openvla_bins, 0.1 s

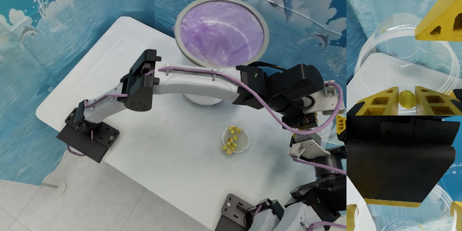R 390 27 573, 12 -89 43, 44 -34 -83, 93. L 376 6 582, 85 31 43, -14 91 -39, 16. Camera 758, 1 -40 -92

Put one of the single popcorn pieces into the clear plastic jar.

128 128 128 128 128 128 231 130 129 129 128 128 128 32
